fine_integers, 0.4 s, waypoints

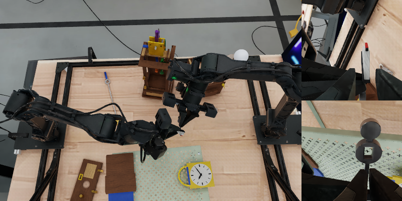R -28 -77 236, -59 33 -74, -17 -94 -29, 2. L -55 -55 244, 19 -88 -44, -37 35 -86, 15. Camera -287 1 1009, 41 3 -91, -1 -100 -4
-2802,-7738,23633,-26492,906,9170,218,-5459,-5544,24449,6657,-25427,16445,1517

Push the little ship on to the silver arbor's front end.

-2753,-7790,23571,-26487,926,9154,0,-5233,-6368,24153,6661,-25424,16429,1415
